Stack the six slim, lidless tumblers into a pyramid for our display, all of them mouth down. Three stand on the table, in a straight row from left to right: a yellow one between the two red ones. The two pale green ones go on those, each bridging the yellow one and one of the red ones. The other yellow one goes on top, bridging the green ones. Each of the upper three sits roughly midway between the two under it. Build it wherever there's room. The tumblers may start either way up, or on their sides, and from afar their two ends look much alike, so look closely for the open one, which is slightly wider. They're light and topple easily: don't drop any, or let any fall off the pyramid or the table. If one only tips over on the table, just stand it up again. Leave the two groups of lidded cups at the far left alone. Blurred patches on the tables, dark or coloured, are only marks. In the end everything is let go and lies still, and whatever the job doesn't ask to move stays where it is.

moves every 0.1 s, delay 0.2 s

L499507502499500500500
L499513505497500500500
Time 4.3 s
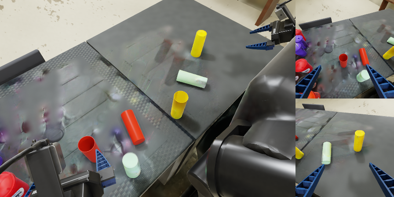C557 R608636414425556534543502590101e669608326 L460605276472556578594499535101e529599201

L497528511495501499500e501487493
L495540516493502499500e496485493
L495553518490503498487
L493554522491504498487
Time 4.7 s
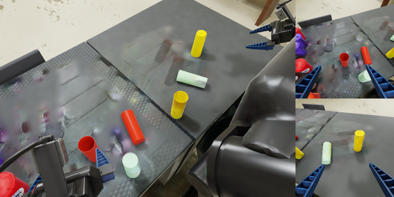C557 R608636414425556534543502590101e669608326 L458613279472559575594501535101e528597200

L491554524494505498493
L490554523495506498500
L489552521497507498500
L489550519498508498500
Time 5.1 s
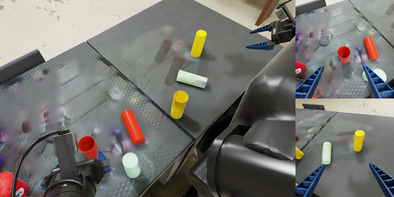C557 R608636414425556534543502590101e669608326 L454636287477569569596502529089e521598202

L490541515499506498500
L492532512500505498500
L494521508501503499500
L497513506
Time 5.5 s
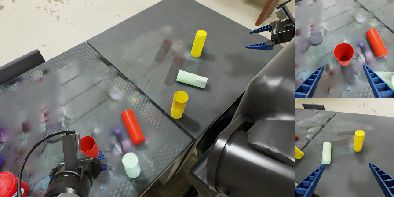C557 R608636414425556534543502590101e669608326 L450655293486571569598501520089e513604209

L499505504
L499501502
hold
hold
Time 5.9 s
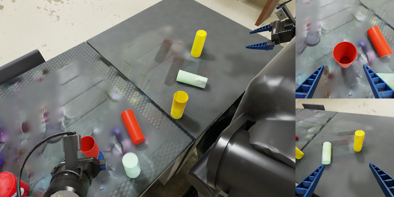C557 R608636414425556534543502590101e669608326 L449659295488571570598500518089e511606212

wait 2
L499505505
L499509509
L499514515
L498518519
L499518519
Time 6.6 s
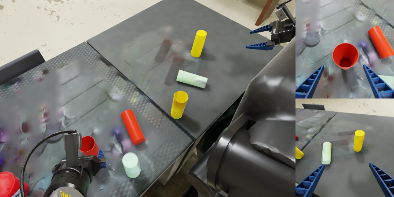C557 R608636414425556534543502590101e669608326 L448662298487571570598500518089e510608214

L499516517
L498512513
L499508510
L499504506500501500460
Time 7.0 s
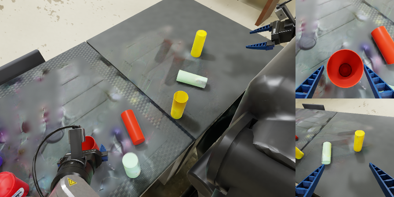C557 R608636414425556534543502590101e669608326 L447668304487571570598500518089e508611218

L500502503500501500460
L500501501500500500462
L501500500500500500482
L501500500500500500483
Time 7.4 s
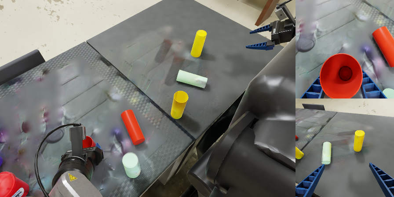C557 R608636414425556534543502590101e669608326 L447671306488571570598500517055e507613221

L501500500500500500483
L501501500500500500483
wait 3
R493497498497499501500 L500496500
R486494497494497501500 L500493500
R467488492486493503487e516483535 L508478506501504506490
R453483488479491505487e518477551 L516466513503507511490
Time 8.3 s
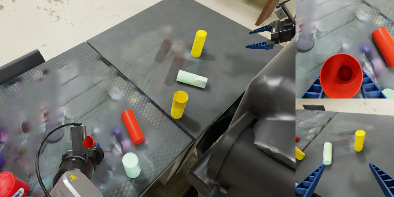C557 R608636413425557533543505590101e669608327 L447670307488571570598500517055e507613221

R445484484474489506493 L528462523505513519490
R440484483471489507500 L536464529507517525490
R438485482470490509500 L541468532508520527490
R438486481469492510500e480495554 L541472531509520527490
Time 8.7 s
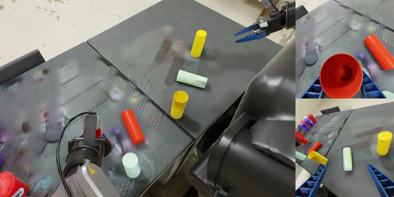C557 R587629407417556503530540587089e673601348 L455657314484564575598521504055e513612216

R438490479468493509500e475500546 L541474532510521527490
R440493479468494508500 L541476532510521528490
R438493477468496509500 L540477532512522527490
R437493476468497508500 L541478531513522525490
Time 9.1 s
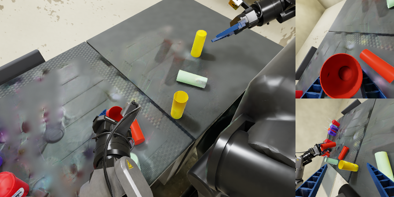C557 R565625399412541474516575565089e666601367 L470646326485548586581556483055e521613214

R439495475470497507500 L538481529512521523490
R440496475473497506500 L537481530513522521490
R450497477479498504500 L537480532515523520490
R459498480485498503500 L539479533517524519490
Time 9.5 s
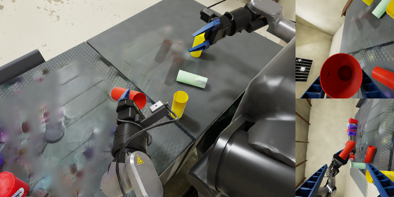C557 R538622388411512456504598519089e647612375 L489636341502526596540588475055e521615216

R473499487492499502500 L540479534517525515490
R482499492496499501500 L539479534517525512490
R492500497 L532481529514521508490
R497500499 L526485524511517505490
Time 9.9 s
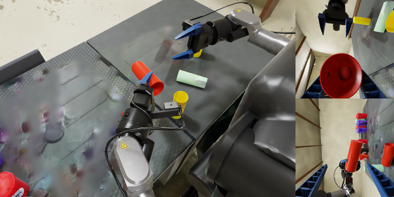C557 R523622381412500453500600501089e635618374 L505628354533508594508599489055e516623229

L517490516507511503490
L511493510504507501490
L505497504502503501490
L502498502
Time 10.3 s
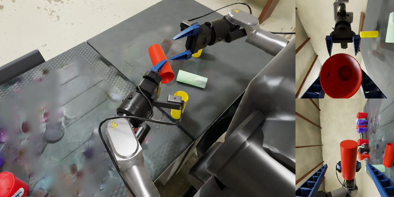C557 R522622381412500453500600500089e634618374 L515623362552499585500600502055e511627243

hold
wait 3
R494501496
R489501492
R482500487500501500500
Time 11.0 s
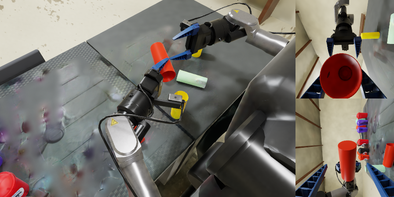C557 R522622381412500453500600500089e634618374 L516622363553498585499600503055e511627245

R477499484
R477499484
R478499486
R483499490
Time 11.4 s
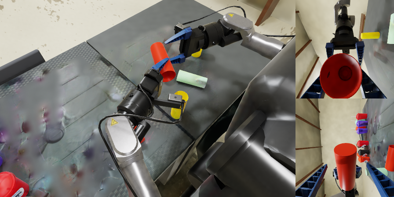C557 R514623376411501454501600500089e630620373 L516622363553498585499600503055e511627245

R489499493
R494499497500500500460
R497499498500500500460
R499500499500500500461
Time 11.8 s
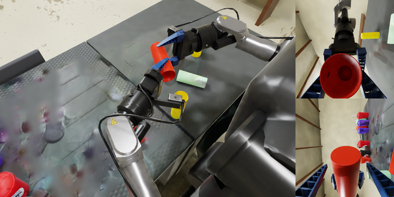C557 R508623372411500454500600500083e626621373 L516622363553498585499600503055e511627245

R500500499500500500480
R500499499500499500485
R500499499500499500485
R501500499500500500485
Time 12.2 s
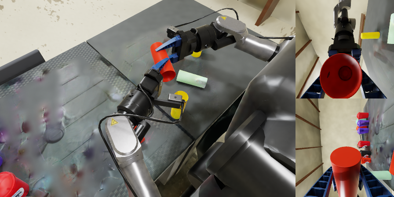C557 R507623372411500454501600500053e626621373 L516622363553498585499600503055e511627245

hold
hold
hold
hold
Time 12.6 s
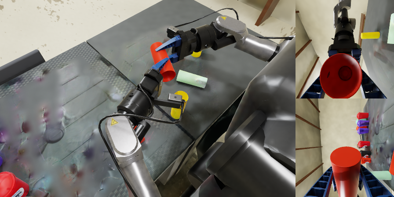C557 R507623372411500454501600500053e626621373 L516622363553498585499600503055e511627245

L500500500500500500518
L500500500500500500518
L499500500500500500513
hold
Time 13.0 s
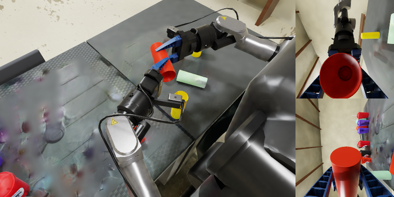C557 R507622372411500454501600500053e626621373 L516622363553498585499600503058e511627245

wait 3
L496500493
L491500487
L481506474494500496500
L473510465487500492500
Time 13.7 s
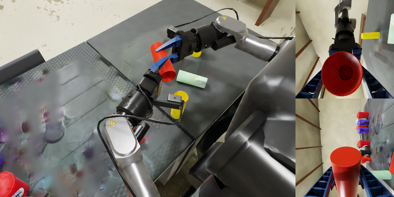C557 R507622372411500454501600500053e626621373 L515622361554497584499600504071e510626243

R502505504505500502490 L470517466476498486518
R504511506509500503490 L473521471467496482518
R507523513520501505490 L478522476464494482509
R510533518531501507490 L480522479463492483500
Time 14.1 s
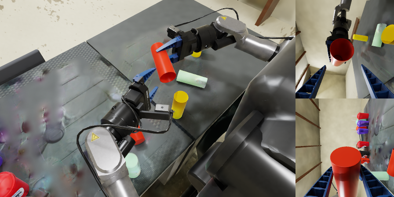C557 R508624373411501454499600505053e626621373 L505627349553510584517596477083e505619234

R509540523538501508490 L484523482462489485500
R507542524542502509490 L486523484462487487500
R503541522542501509490 L489523485464484488500
R500541521542501508490 L490522486466481490500
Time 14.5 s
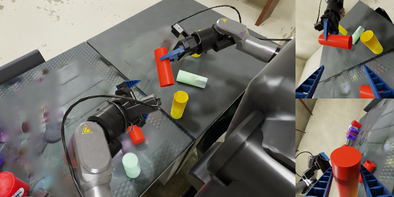C557 R511638381410513459488584553053e626622371 L497636340548542577547561437088e492605227

R497539520541500509490 L492522487469479492500
R496537517539498509490 L493522489471477494500
R494531513531498507490 L495522490475475495500
R492525510524498505490 L496521490478474497500
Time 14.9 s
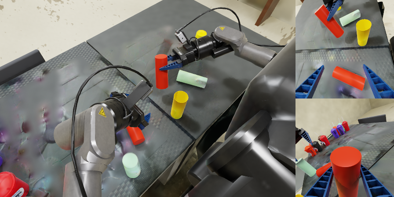C557 R511655389407523470478533592053e624624368 L493646334536570562575517436088e483592229

R492516506515498503490 L498523490481471499500
R494509503507499502490 L499523492485470500500
R496503501503499501490 L502525492490467503500
L502527492494465506500
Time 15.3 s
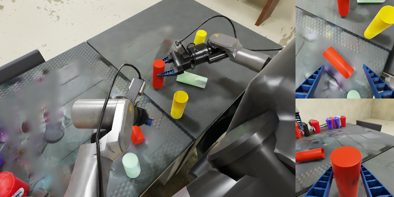C557 R509665393407525475474501597053e619626366 L490656330515586548596498473088e480591233

L505528493500468508500
L505528495503472509500
L504527497504479507500
L503525500504486506500e520522502
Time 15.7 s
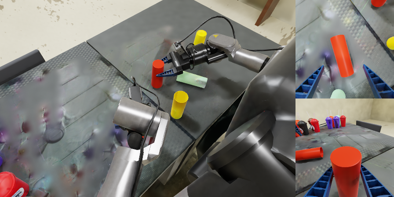C557 R508665393407525475474500596053e618626366 L488666327483589543597508523088e486604235

L501520500501492503500e507509504
L501514503
L498506504
L500502501
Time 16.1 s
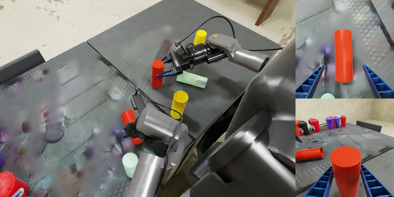C557 R508665393407525474473500596053e618626366 L489675327469585542590513541088e494613236

hold
hold
R501504500
R501508500499500500490
R501509501
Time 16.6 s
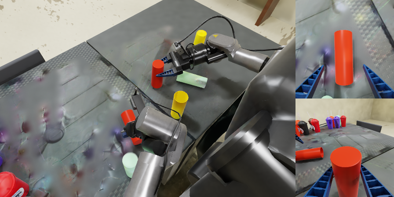C557 R508665393407525474473499596053e617626366 L488676328469585542590513541088e494613237

R500508502
R500505501
R500503501
hold
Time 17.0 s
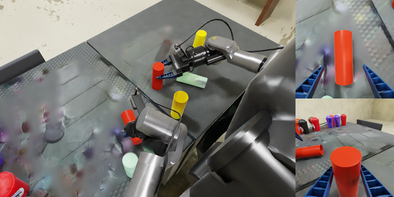C557 R508669393407525474473500596053e616626366 L488676328469585542590513541088e494613237

hold
hold
hold
R500500500500500500520 L498506503501500501500
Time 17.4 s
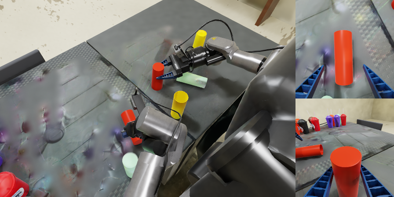C557 R508670393407525474473501596053e615626366 L488676328469585542590513541088e494613237

R500500500500500500520 L495511506
R502499501500500500514 L493519506
R505499502 L491522510
R514496504 L491522511
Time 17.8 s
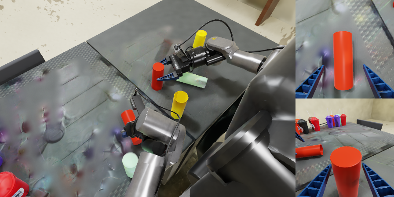C557 R508670393407525474473501596070e616626366 L487680330468585543590513541088e495614238

R522495506 L491520510500499501500
R526494507 L493515507
R526494507 L496511505e495499508
R518496505 L497505503500500500460e493496506
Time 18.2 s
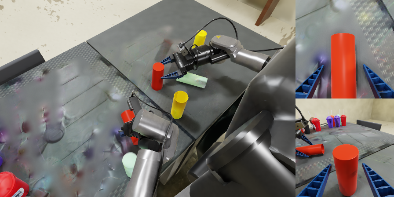C557 R514668395407525474473501596071e620625366 L484688334467584543590514541088e496617241

R510499502 L497502501499500500460
R504499500 L498501500499500500462
L498500499500500500482
L499500499500500500484
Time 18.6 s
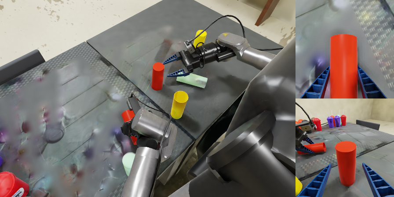C557 R520667396407525474473500596071e624625366 L483690335468585542590514541054e495617243

L499500499500500500484
L499500499500500500484
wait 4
R507498503 L500497500
R515495506 L500493500
R530488518500501494518 L497479504499508505490
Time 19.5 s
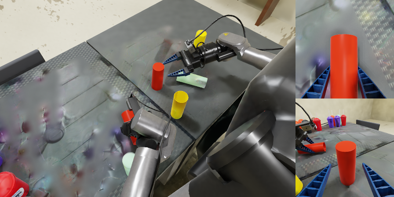C557 R521666397407525474473501596071e626625367 L483690335468585543590514541053e494616243

R541482528499502489518 L494467508499516509490
R548477539501503483510 L492467515500528515490
R550476542501504479500 L491474518500536520490
R550475547502507477500 L493481519499537523490
